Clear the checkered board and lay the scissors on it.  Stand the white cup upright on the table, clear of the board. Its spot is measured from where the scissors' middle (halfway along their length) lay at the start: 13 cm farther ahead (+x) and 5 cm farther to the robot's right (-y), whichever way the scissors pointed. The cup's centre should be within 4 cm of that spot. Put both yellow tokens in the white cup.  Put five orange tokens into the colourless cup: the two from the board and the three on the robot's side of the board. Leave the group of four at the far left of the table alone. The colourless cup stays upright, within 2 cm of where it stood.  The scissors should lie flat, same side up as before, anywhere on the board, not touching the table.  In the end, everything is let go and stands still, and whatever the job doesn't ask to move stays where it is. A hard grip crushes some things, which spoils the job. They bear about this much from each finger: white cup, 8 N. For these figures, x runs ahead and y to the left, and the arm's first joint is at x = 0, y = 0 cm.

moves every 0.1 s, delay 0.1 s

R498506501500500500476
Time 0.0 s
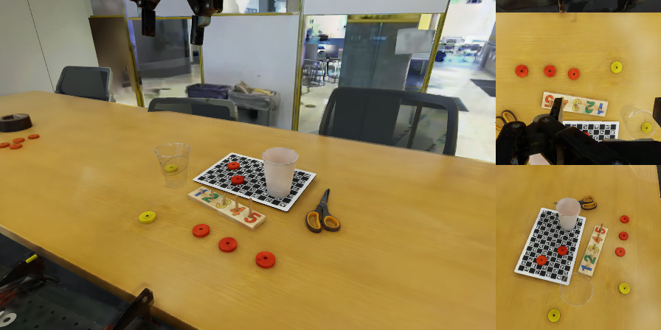C526 R472511364486599495412490546088e416429268

R496512503500501499476
R489529508501501498479
R484544512501502497489
R476562516501504496500
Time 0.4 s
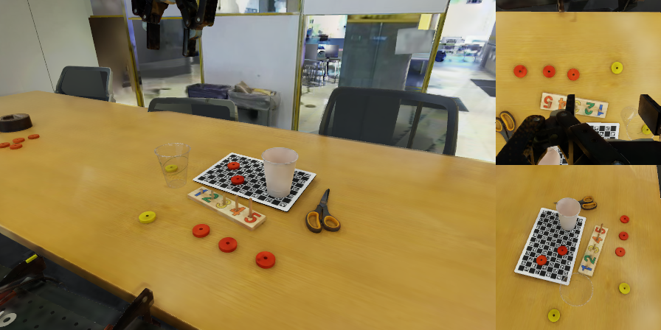C526 R471516365486599495412490546065e416429268

R471573518501505496500
R468580519502505496500
R467582520502505496500
R468582520502506497500
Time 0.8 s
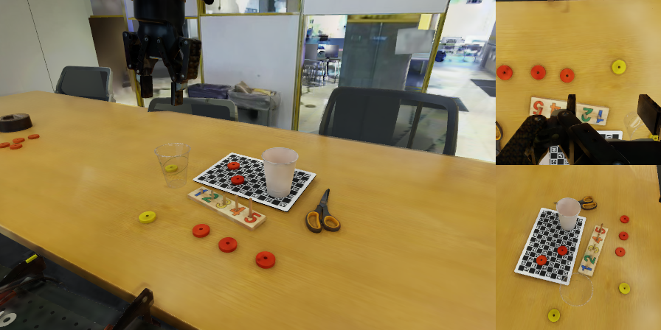C526 R463537370491599495413494548064e417429273

R468581520502506497500
R469581521502506497500
R469581522502506497500
R469582523502506497500
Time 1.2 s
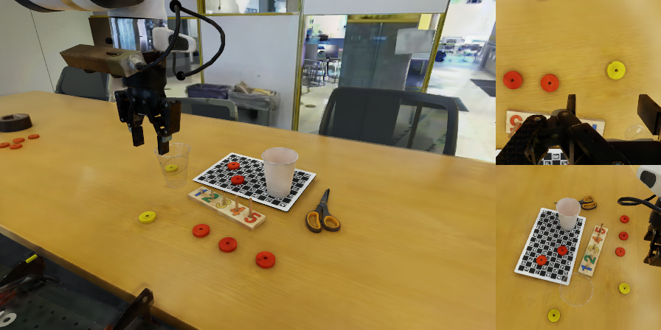C526 R452564376496600498414498552064e421429288

R470583523501506497500
R475581520501505497500
R481578517501504497500
R489567513500503498500
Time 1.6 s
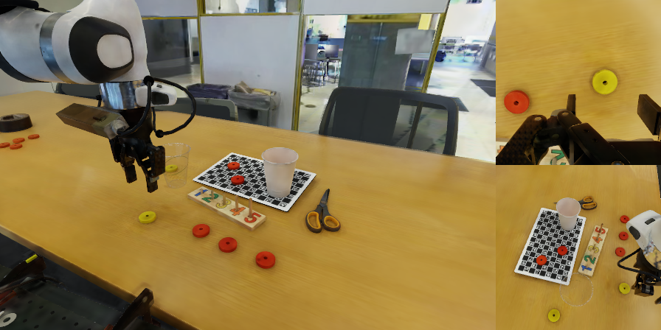C526 R444585380499600499416499555064e426432306

R496555511
R502540511
R506529511
R506518510
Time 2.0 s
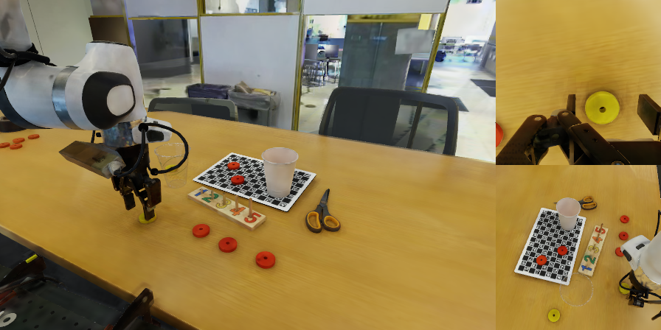C526 R441601381499600499417500556064e430439322

R505512509
R504506508
R503503507
R503501507
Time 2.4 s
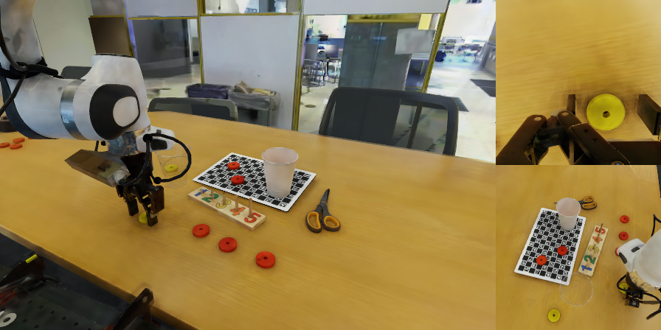C526 R441605382499600498417500556064e432442327

R503501506
R502501505
R501501503
hold
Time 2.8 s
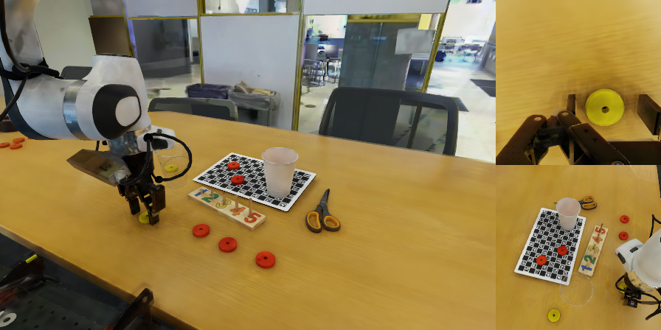C526 R442605383500600499418500557064e431443327

hold
hold
hold
hold
R500499499500500500460
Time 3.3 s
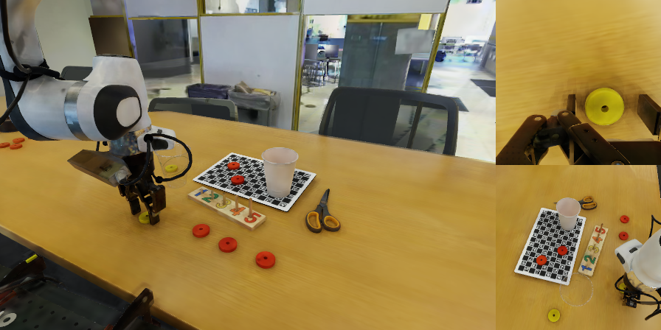C526 R442605383500600499418500557064e431443328

R500499499500500500460
R500499499500500500460
R500499499500500500460
R500493498500500500460
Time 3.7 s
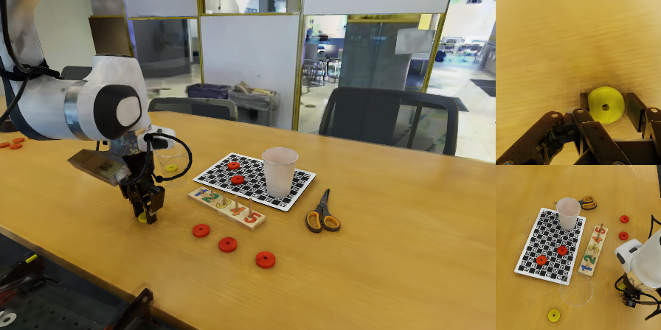C526 R442605384500600500418500557039e431443328

R500484497500500500463
R507468499500500500463
R514453501500500500463
R535446505
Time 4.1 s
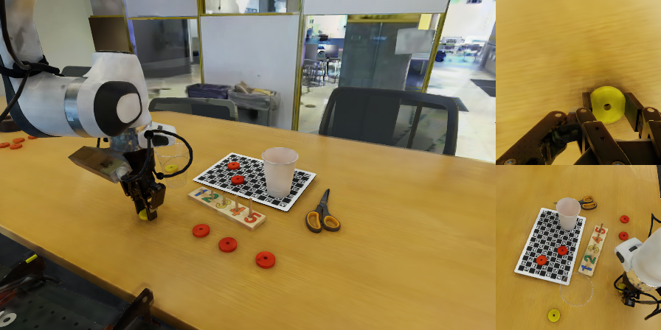C526 R443602385501600501418500557037e431442325

R552444509498501501490
R567447513
R573451517498501502490
R575455519498501503490
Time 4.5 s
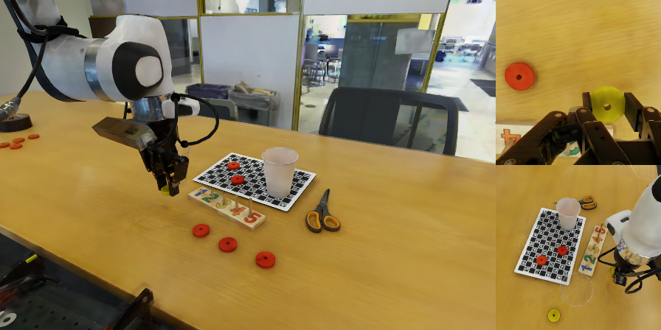C526 R459588389503600501419501559037e432437316

R573458521498501503490
R571459523498501504490
R570461525499500504490
R571465527499500504490
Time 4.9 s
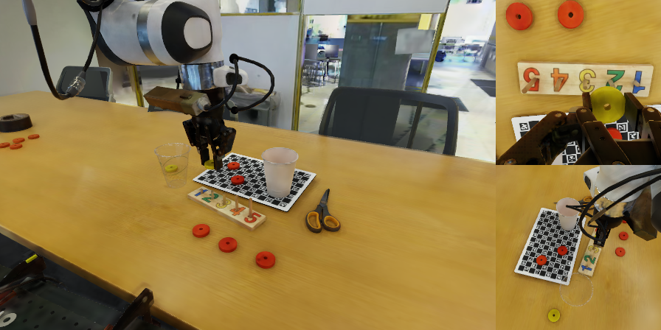C526 R484574395504600501421503562037e436436314

R573470529499500505490
R572481530498500505490
R570491531499500505490
R556506528499499505490
